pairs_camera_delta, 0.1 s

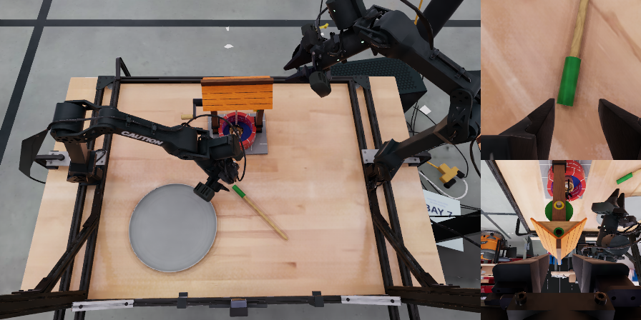R 123 -218 751, -78 26 57, 5 93 -36, 31. L -33 74 917, 42 54 72, -58 78 -25, 33. Camera 933, 2 -36 -93

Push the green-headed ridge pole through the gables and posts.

R: position x=+0 y=+0 z=+0 rotation rx=+0.0 ry=+0.0 rz=-0.1 grip=+1 | L: position x=+5 y=-2 z=+6 rotation rx=-5.0 ry=+4.2 rz=+5.5 grip=+1
